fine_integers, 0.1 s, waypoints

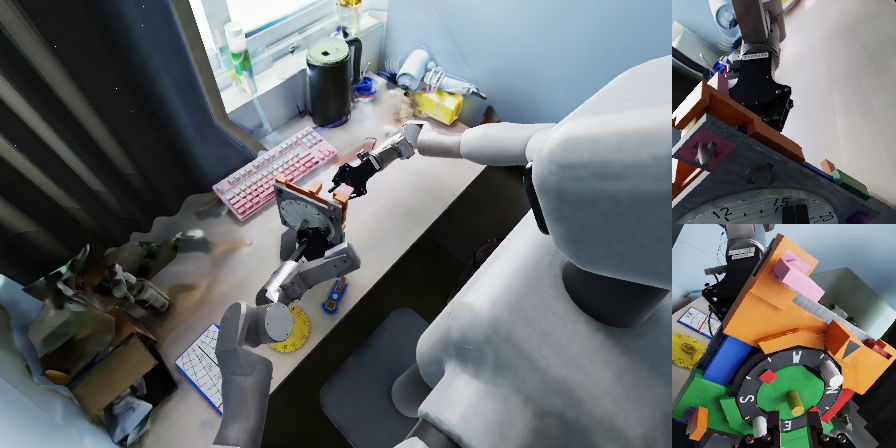R 436 -81 143, -3 100 2, 84 1 54, 18. L 374 10 152, 33 -87 -36, -76 -2 -65, 0. Camera 91 256 798, 37 -36 -85, -69 -72 0
43556,-8146,14321,-8432,-16010,-16132,1846,37375,1035,15238,13176,-20151,16149,0

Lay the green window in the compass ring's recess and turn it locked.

43577,-8146,14408,-8431,-15993,-16129,1810,37078,1879,15238,13159,-20181,16147,2600
